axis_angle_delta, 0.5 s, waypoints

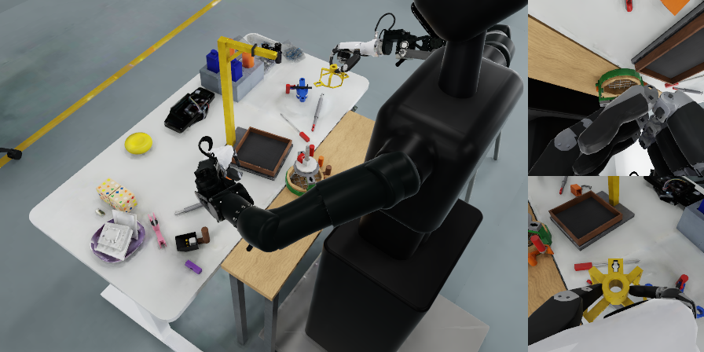R 450 -312 199, 34 73 -60, 91 -42 0, 25, tips -15 121 192, -16 173 200, -26 128 150, -48 134 143, -69 139 137. L 421 196 158, -35 -62 -70, 80 -59 11, 21, tips 57 134 191, 60 178 201, 60 135 146, 80 139 136, 101 145 128. Camera -145 775 1143, 40 -48 -78, -77 -64 0

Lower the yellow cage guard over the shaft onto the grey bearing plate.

right position: -5.9 12.0 3.8; rotation: -0.01 -0.01 1.00 34.1; gripper: 0.0; thumb: 0.0 0.0 0.0; index: 0.0 0.0 0.0
left position: 0.0 0.0 0.0; gripper: 2.4; thumb: 0.0 0.0 0.0
